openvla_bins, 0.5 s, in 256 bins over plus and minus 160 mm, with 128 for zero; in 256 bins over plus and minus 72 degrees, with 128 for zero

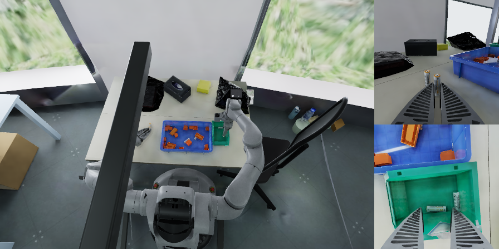R 277 50 1503, 0 51 86, 14 -85 50, 61. L -290 41 1533, 64 -49 59, 75 57 -34, 12. Camera 1361, 1 -52 -86

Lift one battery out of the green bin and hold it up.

128 128 128 128 128 128 131 127 128 129 128 128 128 0
